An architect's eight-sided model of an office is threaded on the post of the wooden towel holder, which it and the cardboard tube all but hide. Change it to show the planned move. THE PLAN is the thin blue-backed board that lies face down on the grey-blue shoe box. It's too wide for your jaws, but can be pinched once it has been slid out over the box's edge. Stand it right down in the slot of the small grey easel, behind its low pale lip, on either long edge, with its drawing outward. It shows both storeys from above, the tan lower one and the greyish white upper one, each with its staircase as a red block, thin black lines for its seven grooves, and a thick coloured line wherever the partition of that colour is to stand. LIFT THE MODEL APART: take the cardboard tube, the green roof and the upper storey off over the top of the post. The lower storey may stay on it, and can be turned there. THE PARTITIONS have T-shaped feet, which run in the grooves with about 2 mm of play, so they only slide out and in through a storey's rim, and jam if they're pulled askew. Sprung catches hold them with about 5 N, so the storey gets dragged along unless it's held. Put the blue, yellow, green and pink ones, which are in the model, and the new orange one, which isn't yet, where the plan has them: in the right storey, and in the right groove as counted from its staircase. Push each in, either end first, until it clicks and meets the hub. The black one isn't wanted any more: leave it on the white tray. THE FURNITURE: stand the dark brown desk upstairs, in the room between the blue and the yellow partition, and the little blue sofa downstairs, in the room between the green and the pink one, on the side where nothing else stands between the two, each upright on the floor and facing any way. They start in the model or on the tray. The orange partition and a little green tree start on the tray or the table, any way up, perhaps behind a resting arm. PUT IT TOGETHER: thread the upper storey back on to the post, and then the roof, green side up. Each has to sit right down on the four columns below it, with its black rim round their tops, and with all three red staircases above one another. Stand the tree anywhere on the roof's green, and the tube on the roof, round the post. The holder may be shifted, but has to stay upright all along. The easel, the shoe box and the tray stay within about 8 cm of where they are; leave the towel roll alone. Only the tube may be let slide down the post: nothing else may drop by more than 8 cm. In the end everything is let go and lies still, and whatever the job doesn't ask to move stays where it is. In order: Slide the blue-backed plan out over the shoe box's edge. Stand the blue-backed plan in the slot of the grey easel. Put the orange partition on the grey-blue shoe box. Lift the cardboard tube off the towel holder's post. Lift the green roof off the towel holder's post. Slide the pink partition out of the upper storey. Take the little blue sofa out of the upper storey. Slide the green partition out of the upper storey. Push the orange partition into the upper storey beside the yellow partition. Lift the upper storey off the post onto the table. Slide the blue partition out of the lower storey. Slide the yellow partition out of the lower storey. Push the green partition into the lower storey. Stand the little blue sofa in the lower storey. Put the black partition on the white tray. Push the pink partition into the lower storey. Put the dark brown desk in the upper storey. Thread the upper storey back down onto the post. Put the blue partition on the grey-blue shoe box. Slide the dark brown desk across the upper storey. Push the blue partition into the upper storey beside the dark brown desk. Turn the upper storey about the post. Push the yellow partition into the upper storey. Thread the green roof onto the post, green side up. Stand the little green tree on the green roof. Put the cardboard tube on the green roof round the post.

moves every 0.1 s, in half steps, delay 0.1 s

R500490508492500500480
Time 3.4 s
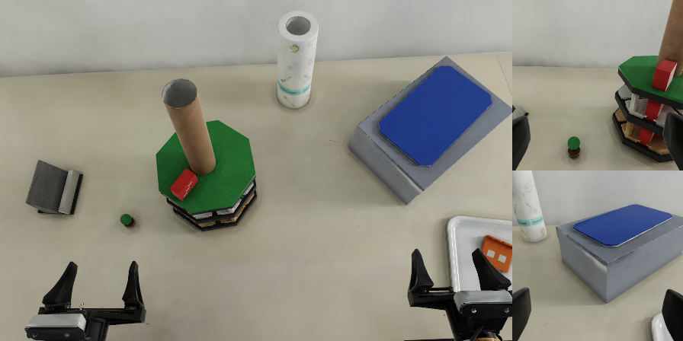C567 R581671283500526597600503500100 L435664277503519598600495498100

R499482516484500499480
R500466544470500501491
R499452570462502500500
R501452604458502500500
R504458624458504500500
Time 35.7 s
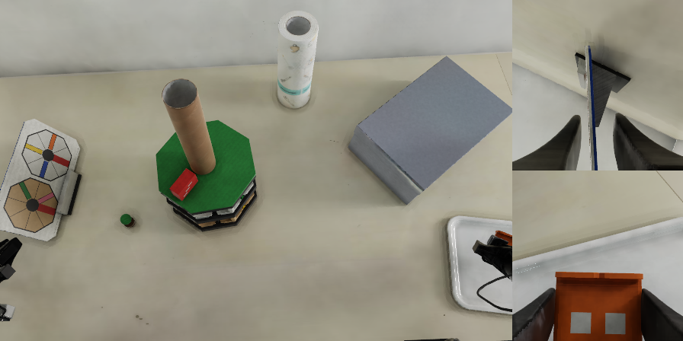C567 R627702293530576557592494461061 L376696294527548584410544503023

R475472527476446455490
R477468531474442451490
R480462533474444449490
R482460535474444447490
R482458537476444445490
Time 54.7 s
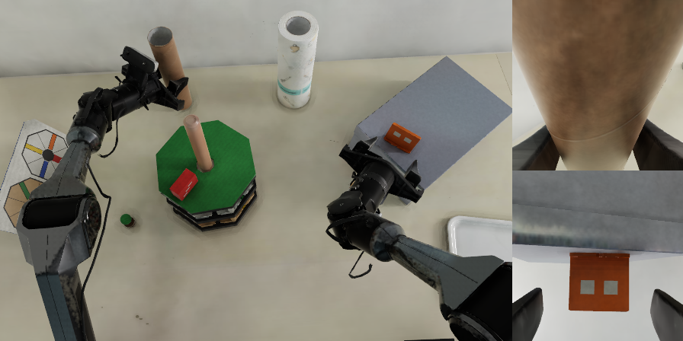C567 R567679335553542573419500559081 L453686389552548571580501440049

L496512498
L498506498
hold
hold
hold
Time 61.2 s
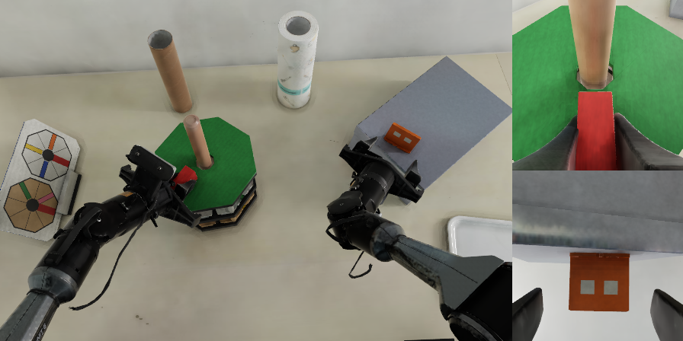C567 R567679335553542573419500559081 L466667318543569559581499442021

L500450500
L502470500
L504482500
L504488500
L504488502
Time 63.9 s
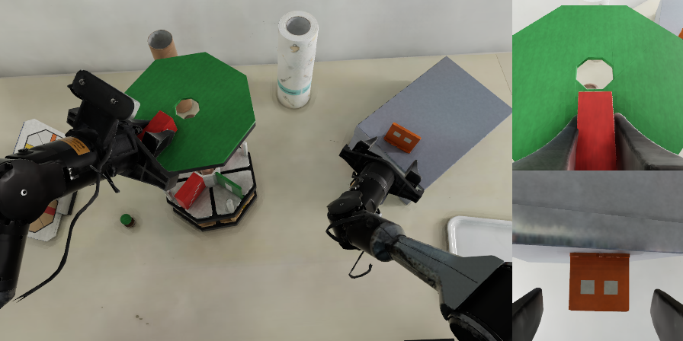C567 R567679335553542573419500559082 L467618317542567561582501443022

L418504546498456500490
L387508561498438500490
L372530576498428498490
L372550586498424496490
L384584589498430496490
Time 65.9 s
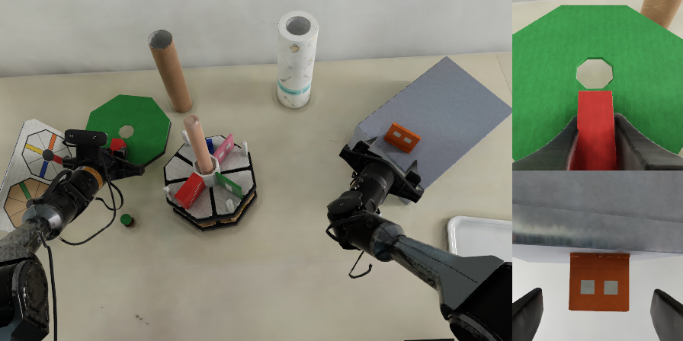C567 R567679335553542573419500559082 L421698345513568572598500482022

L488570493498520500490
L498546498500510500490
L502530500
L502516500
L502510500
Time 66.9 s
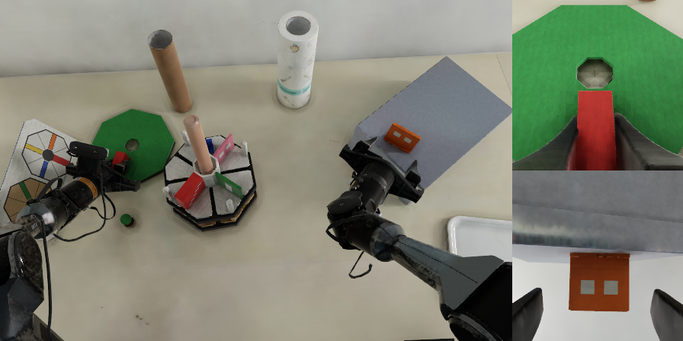C567 R567679335553542573419500559082 L420707344520568570596500473022

L498504498
L498504498
L498504498
L498504498
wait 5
L500502498500500500525
L500502498500500500525
L500502498500500500519
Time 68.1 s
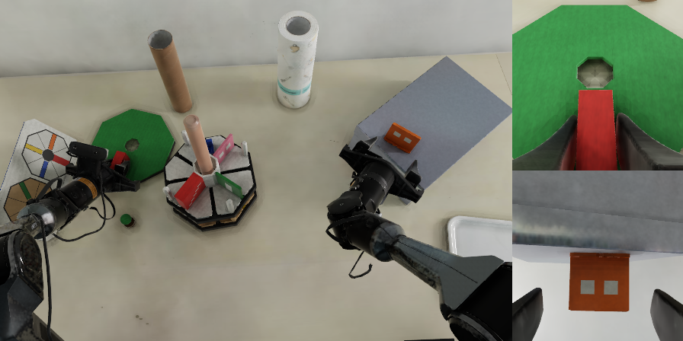C567 R567679335553542573419500559082 L419708344520569570596500473043

hold
L502496500
L504496500
L504496500
L502496500
hold
L500490492
L499484486
L493464468
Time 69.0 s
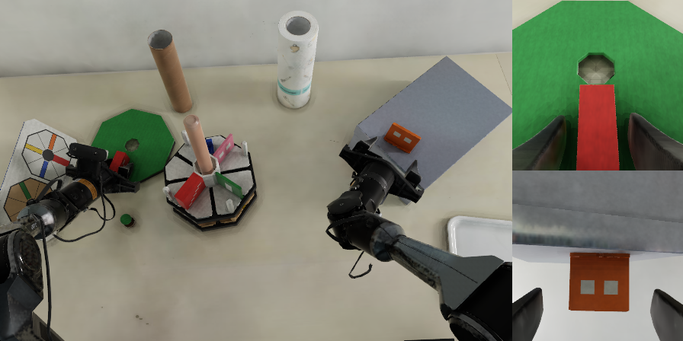C567 R567679335553542573419500559082 L419708343520569570596500473045

L488448453504500498500
L505426444506492500482
L523412443506486500482
L550400448504474500491
L572396451502466498500
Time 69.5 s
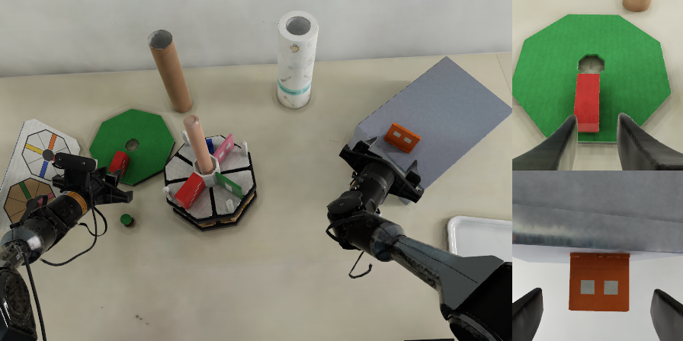C567 R567679335553542573419500559082 L422692332514567573598502479028

L584400448500460492500
L589406442501456484500
L593418436499454476500
L599430430495456470500
L605448429488460465500
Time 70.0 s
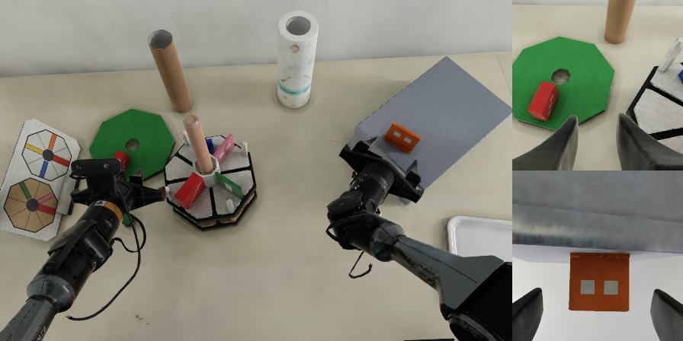C567 R567679335553542573419500559082 L443673321501566575600492505028

L611458431482462465500
L619472433475466471500
L625484436469468475500
L625506440466470488500
L627526444462470498500
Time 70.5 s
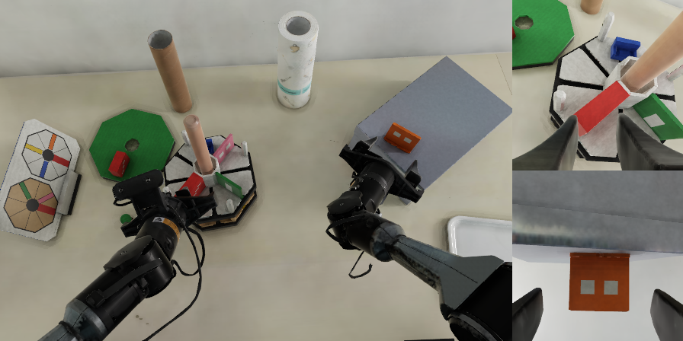C567 R567679335553542573419500559082 L469668307500578563593477529028

L616550457465466512500
L608564469469464523500
L575562483479468525500
L548552492487474523500
L520530497493482516500
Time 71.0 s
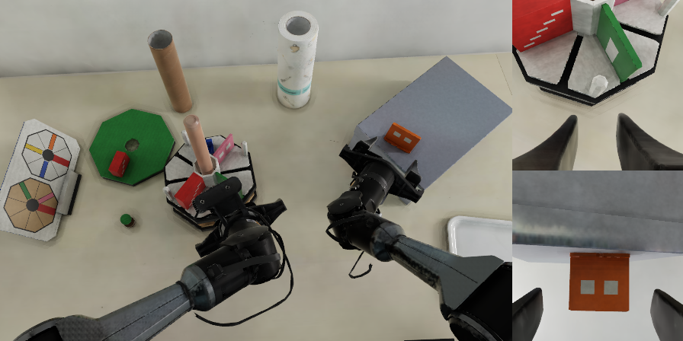C567 R567679335553542573419500559082 L490680302479587544587495550028

L506510500498490508500
L500500500500494504500
hold
hold
hold
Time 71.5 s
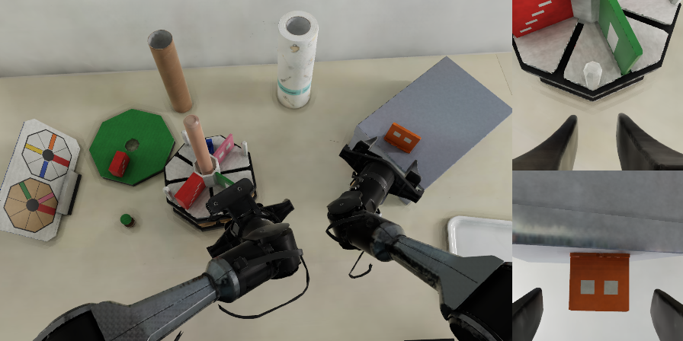C567 R567679335553542573419500559082 L491682302475587542585498553028

hold
hold
hold
hold
hold
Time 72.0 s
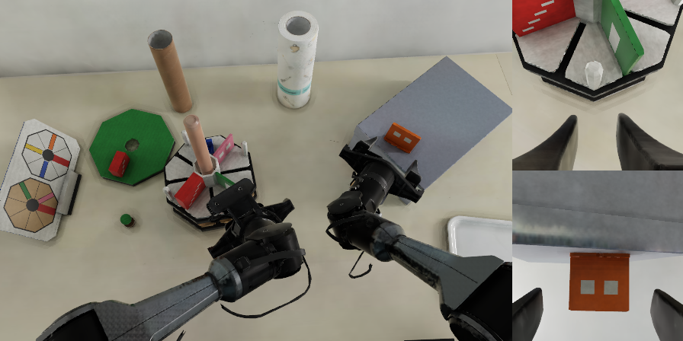C567 R567679335553542573419500559082 L491682301474587542584499554028

hold
L496500506
L491502512
L483506521
L479512529
L474516535
L474520535
L476522533
L476522533
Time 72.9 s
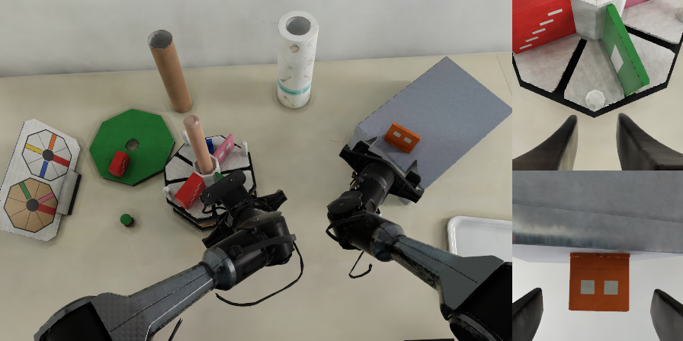C567 R567679335553542573419500559082 L488684307474587542583498555028

R490502498498502508460 L481518525
R480502495495504518460 L483514519
R456504492488510536460 L492508508498504502472
R434504491484514553470 L496504500498504502472
R418508488481518563483 L498504498498504502488
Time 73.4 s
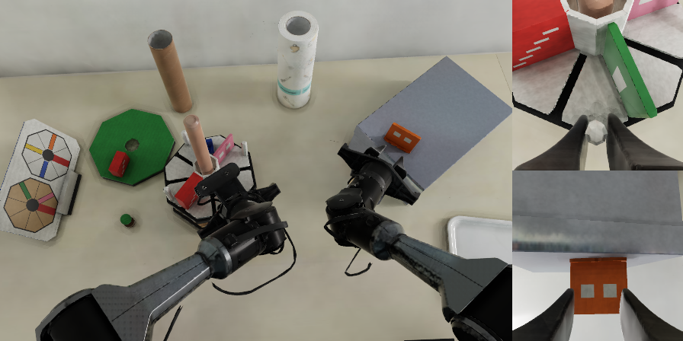C567 R563679334551553568424491564022 L486685310474587542584498555012

R413510486479518567495 L498504500500502500488
R409510484479518569500 L490506498500510500488
R407510486479518569500 L484508495500518502490
R406506488479518569500 L470508489500540502490
R406504490477520569500 L457510482498558502490
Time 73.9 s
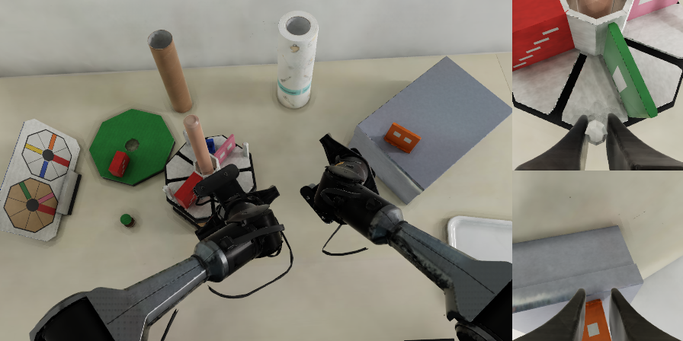C567 R545681329529581551444471578018 L485686309478587545588498547012

R408502494475522569500 L445510485498572504490
R406502496475522569500 L438510489500576504490
R406502498473522567500 L440510493502574504490
R406502498473522567500 L444510497502570504490
R404498500473522567500 L450508500500560502490
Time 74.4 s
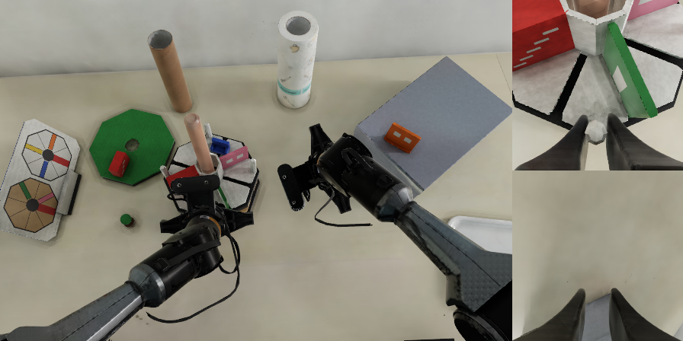C567 R528681326496595531473469591018 L474686308502586551600499498012

R404494502471522567500 L456508500500554502490
R404490506471522565500 L460508500500546502490
R406486508471522565500 L464508500500540504490
R412482508469522563500 L466510500498536504490
R415478512469524563500 L466510500498534502490
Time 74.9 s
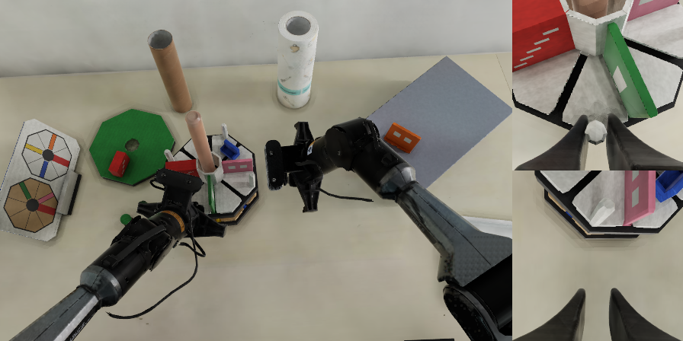C567 R510680323459590512498486599018 L468685310517586547594500466012

R433480515478520551500 L472510499498528502490
R449482516484516539500 L476510497500524502490
R471488519493510522500 L484510493498514502490
R487496519497508512500 L488510491498506502490
R495500520502506506500 L490510492
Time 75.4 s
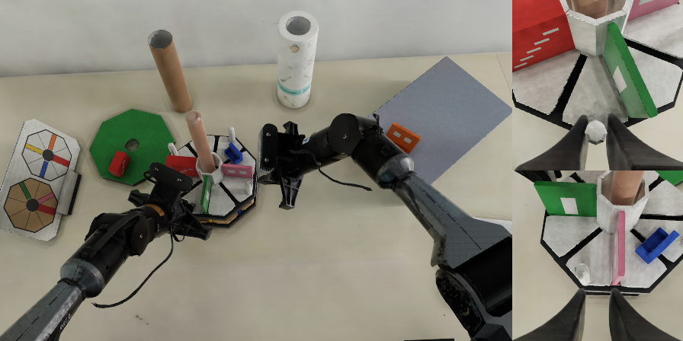C567 R501677323440580505508500600018 L465685311524586545588500453012

R499498520502506504500 L492510492
R499498520504506504500 L492510492
R499500520502506502500 L490510492
R499498518 L492510492
R499498512 L492508492
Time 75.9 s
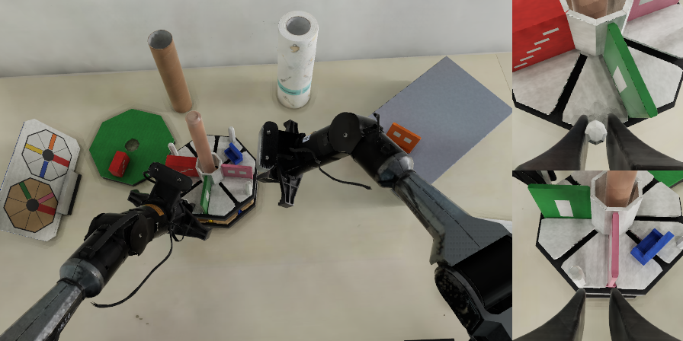C567 R501677325439579506510500600018 L465686310524586545588500453012

R500498506 L492508494
L494508494
L496508494
L496506494
L498506496
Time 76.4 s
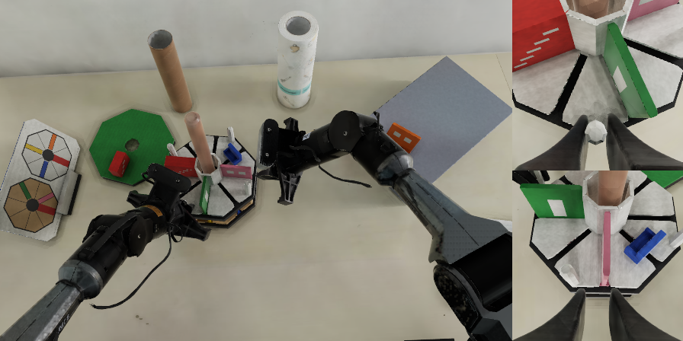C567 R501677325439579507510499599018 L464686310524586545588500453012

L498506498
L498504498
L498504498
L498504498
L498504498
L498504498
L498504498
L498504498
L498504498
L498504498
R494508504 L498504498
R488516507 L498504498
R475530513502500498500 L498504498
R463540516 L498504498
R457544512 L498504498
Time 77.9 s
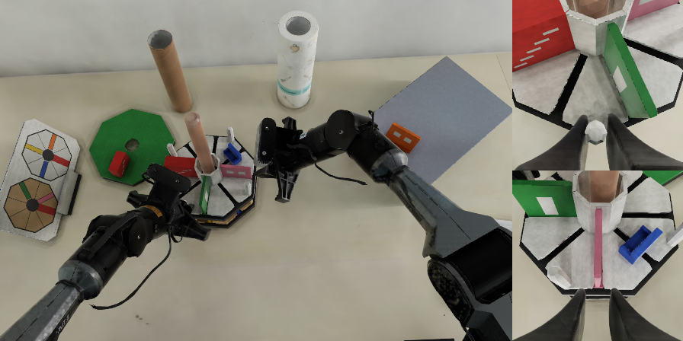C567 R498681328440579508511499599018 L464686310524586545588500453012

R458544506 L498504498
R466534502 L498504498
R474524501 L498504498
R486508499502498502483 L498504498
R494496498502498502483 L498504498
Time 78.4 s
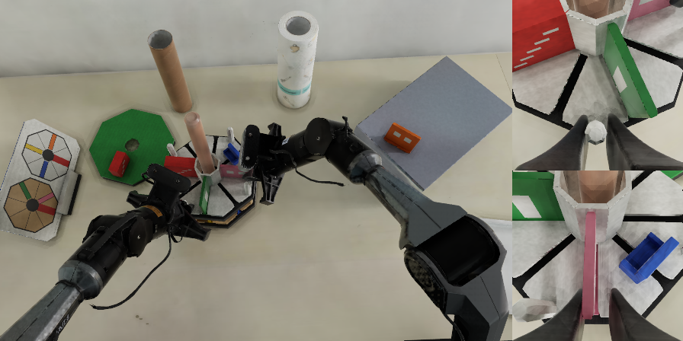C567 R493689329440580507511500599006 L464686310524586545589500454012

R498492500502500500495 L500504498
R500494500502500500495 L502504496
R504496500502500500495 L502504496
R510496500 L502504498
R522500499502500496495 L502504498
R536504498 L502504498
R552504496 L502504498
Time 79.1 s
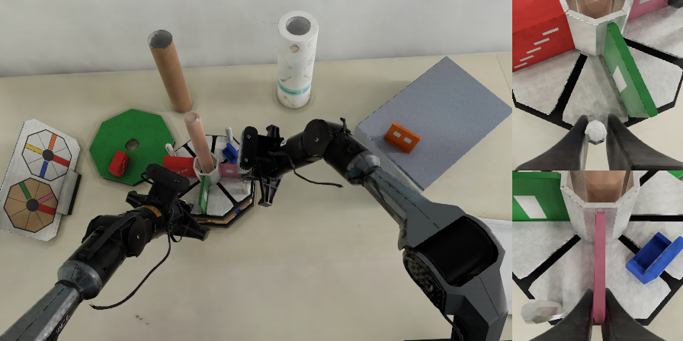C567 R493689328440580507511500599006 L464686310524586545588500453012

R566504495502502496495 L500504498
R572502495 L500504498
R572502495 L500504498
R572502495 L500504498
R568500493502498500495 L500504498
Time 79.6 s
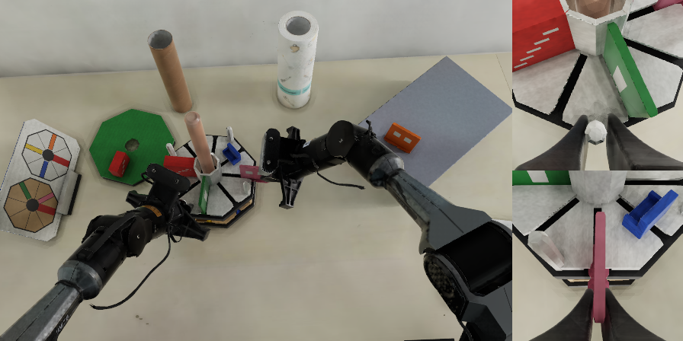C567 R505689327441580508512499599006 L464686310524586545588500453012

R556498495 L500504498
R542498494502496502495 L500504498
R523496489 L500504498
R509494486 L500502498
R503492486
